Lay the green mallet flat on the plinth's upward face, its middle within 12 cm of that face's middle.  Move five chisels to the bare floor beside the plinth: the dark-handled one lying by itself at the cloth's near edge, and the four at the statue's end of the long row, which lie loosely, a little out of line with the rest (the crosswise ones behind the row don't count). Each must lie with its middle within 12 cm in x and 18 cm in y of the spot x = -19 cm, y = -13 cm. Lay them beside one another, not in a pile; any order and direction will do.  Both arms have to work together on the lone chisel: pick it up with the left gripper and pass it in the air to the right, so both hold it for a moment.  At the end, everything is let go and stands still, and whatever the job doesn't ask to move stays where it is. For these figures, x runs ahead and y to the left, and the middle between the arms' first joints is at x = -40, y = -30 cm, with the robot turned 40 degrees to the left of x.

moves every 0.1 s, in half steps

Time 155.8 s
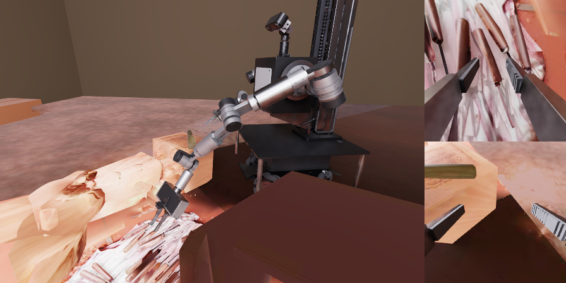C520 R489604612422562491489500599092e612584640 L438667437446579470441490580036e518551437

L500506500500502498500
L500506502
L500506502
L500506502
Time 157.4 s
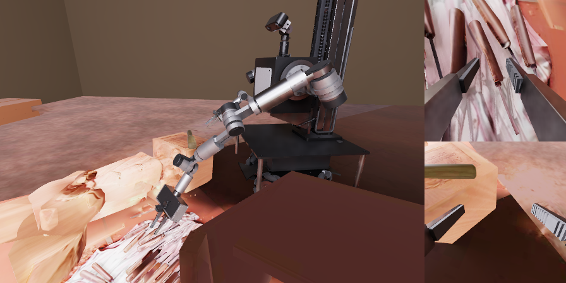C520 R489604612422562491489500599092e612584640 L437671437446579471442490581036e520555438

L500506500500502498500
L502506500
L500504500
L500504500
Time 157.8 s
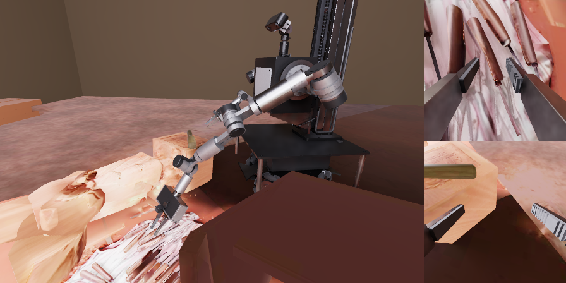C520 R489604612422562491489500599092e612584640 L437672437447580472443491581036e521556439

L500504502
L500506502
L500506500
L502506500
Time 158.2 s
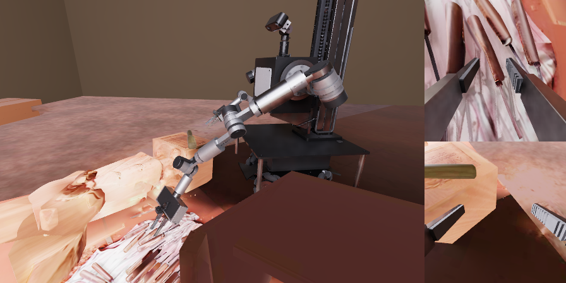C520 R489604612422562491489500599092e612584640 L437673437447580472443491581036e522558440

L500504500
L502506502
L502506502502502498500
L500506500
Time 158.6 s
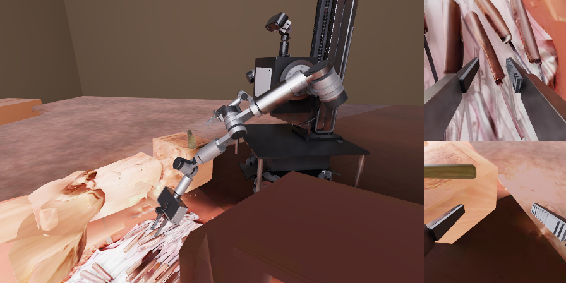C520 R489604612422562491489500599092e612584640 L437674438447580473444491582036e522558440

L500500500
L500500500
hold
hold
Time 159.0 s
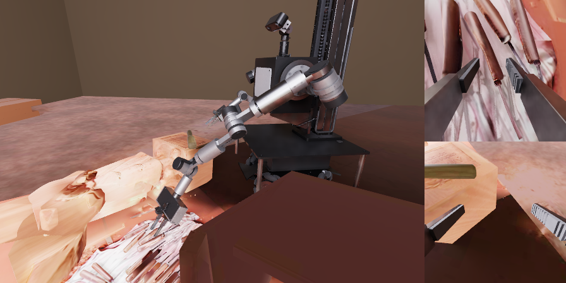C520 R489604612422562491489500599092e612584640 L437674438447581473444490582036e522558440

L500500500500500500495
L500500500500500500495
L500500500500500500493
L500500500500500500493
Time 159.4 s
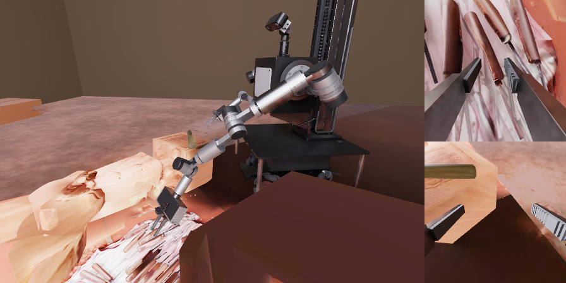C520 R489604612422562491489500599092e612584640 L437674438447581473444491582029e522558440

L500500500500500500493
L500500500500500500493
L500500500500500500493
L500500500500500500493
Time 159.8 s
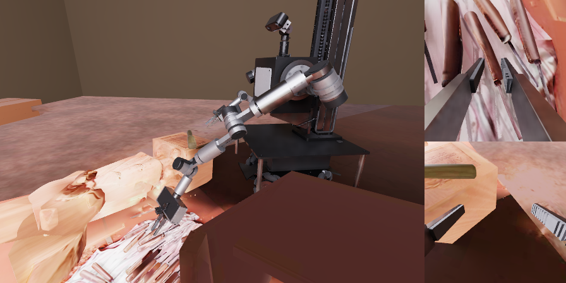C520 R489604612422562491489500599092e612584640 L437674438447581473444491582021e522558440

L500500500500500500493
L500500500500500500493
L500500500500500500493
L500500500500500500493
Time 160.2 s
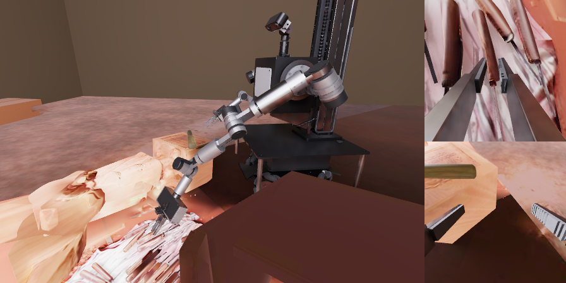C520 R489604612422562491489500599092e612584640 L437674438447581473444491582015e522558440

L500500500500500500494
L500500500500500500495
L500500500500500500495
L500500500500500500495
